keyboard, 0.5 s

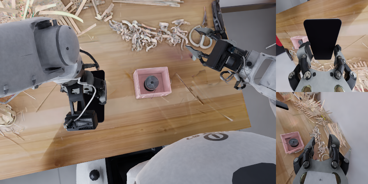R 255 628 254, -80 31 50, 36 -43 83, 45. L -20 696 95, 30 92 -25, -95 29 -8, 72. Camera 844, 16 97 16, 99 -16 0

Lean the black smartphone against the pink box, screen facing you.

R> a44 f10 s44 i12 q22 l4 x1 L> d40 r18 w16 k4 e22 l12 x41
